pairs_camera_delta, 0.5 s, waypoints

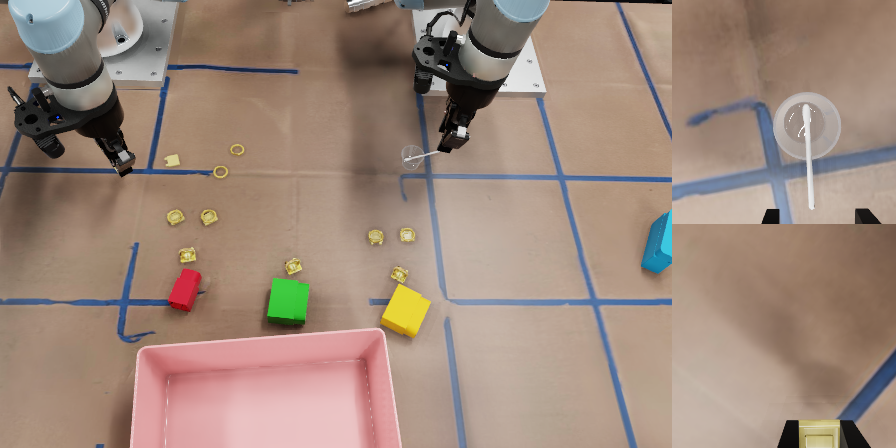R -356 -98 909, -6 49 87, -64 -69 35, 21. L 184 -144 921, -13 48 87, 16 -85 49, 36. Camera 804, 6 -49 -87

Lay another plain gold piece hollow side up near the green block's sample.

R: position x=+190 y=+85 z=-31 rotation rx=+2.5 ry=-20.0 rz=-35.3 grip=-10 | L: position x=+0 y=+0 z=+0 grip=-1
